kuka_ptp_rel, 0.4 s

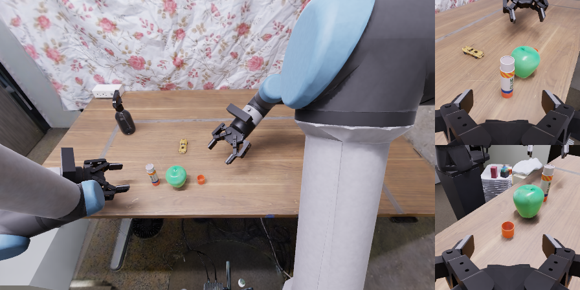R joints -181 -57 95 -79 -49 -150, 474 34 86, -55 66 -50, 77 64 -1, 85. L joints -156 -73 143 -170 -150 78, 379 329 101, 42 -76 -50, -87 -49 1, 85. Camera 11 37 620, 69 0 -72, -2 -100 -1

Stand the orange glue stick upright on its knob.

R: PTP_REL {A1 0.00, A2 -0.04, A3 0.14, A4 -0.14, A5 0.05, A6 -0.02}
R: GRIP(85.0)
L: PTP_REL {A1 -0.06, A2 0.21, A3 0.07, A4 -0.51, A5 0.06, A6 -0.23}
L: GRIP(85.0)
